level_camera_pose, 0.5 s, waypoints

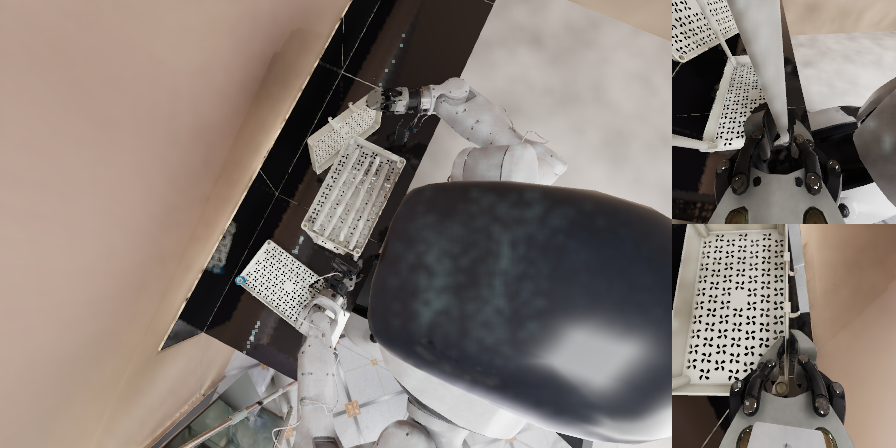R 97 860 504, -100 3 -5, -4 -98 21, 4. L 67 965 66, 49 31 81, 86 -3 -51, 10. Camera 1062, 0 99 16, 100 0 0
R524715376400503495496402521004 L517741267549531581586497449010

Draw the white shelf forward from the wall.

R516715374401501486496401517000 L517741267549531581586497449000
